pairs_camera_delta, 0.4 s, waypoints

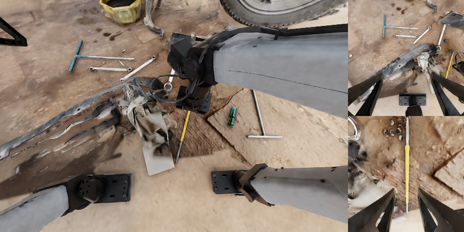R 59 -27 426, -2 31 95, 96 26 -6, 47. L -300 -121 174, -5 -13 99, 100 -4 4, 98. Camera 476, 2 -33 -94

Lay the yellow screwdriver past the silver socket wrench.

R: position x=-1 y=+9 z=+3 rotation rx=-2.0 ry=+0.6 rz=+0.6 grip=-1
